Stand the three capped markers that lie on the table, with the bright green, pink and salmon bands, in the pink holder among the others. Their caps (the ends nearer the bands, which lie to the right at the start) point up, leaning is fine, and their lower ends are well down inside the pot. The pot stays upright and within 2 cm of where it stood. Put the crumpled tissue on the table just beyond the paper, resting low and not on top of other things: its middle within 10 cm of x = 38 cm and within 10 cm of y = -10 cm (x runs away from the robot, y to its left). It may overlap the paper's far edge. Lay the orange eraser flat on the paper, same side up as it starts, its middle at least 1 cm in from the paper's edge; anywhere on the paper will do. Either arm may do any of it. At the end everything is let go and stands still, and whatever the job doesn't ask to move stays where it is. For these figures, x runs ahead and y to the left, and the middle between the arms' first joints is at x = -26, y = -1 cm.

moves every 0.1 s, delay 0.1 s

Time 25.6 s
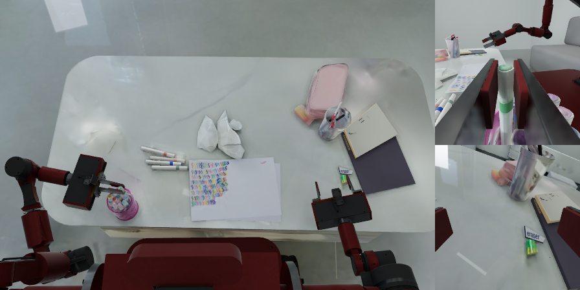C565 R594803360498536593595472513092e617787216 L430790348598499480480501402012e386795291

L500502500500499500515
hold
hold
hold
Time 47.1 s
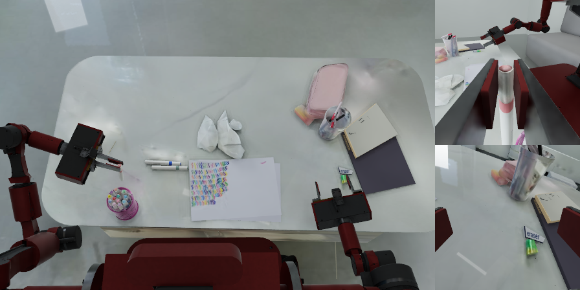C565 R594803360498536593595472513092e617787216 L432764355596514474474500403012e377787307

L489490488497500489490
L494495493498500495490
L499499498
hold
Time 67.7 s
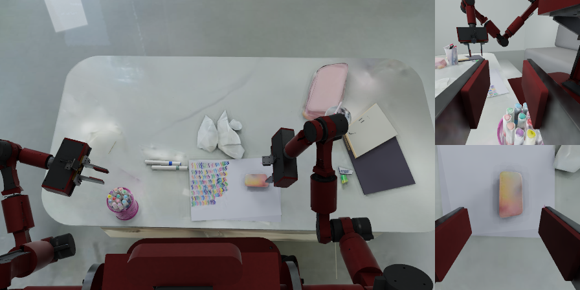C565 R543800367473596499501501600059e583784316 L420774352597499474474501403028e373789300

hold
hold
hold
hold
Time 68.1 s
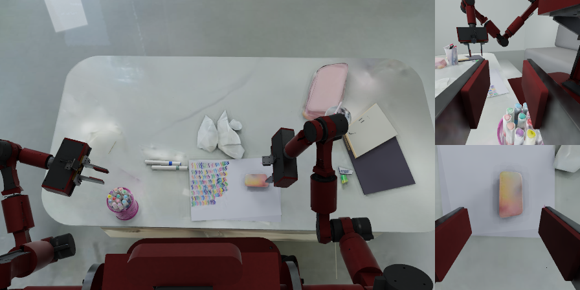C565 R543800367473596499501501600059e583784316 L420774352597499474474501403028e373789300

hold
hold
hold
hold
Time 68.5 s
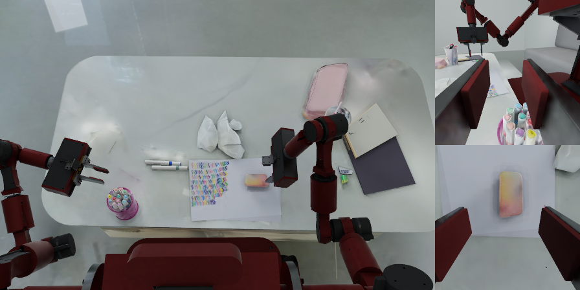C565 R543800367473596499501501600059e583784316 L420774352597499474474501403028e373789300

done
